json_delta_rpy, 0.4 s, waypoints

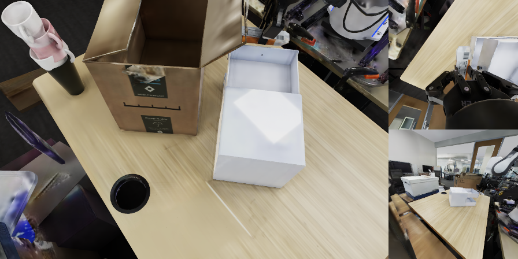R 353 -95 143, 11 -10 -99, 76 65 2, 34. Camera 819 174 620, -30 -34 -89, -75 66 0

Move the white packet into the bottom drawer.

{"arm": {"position": {"x": 1.0, "y": 1.9, "z": -9.1}, "rotation": {"roll": 0.6, "pitch": -0.4, "yaw": 0.2}}}
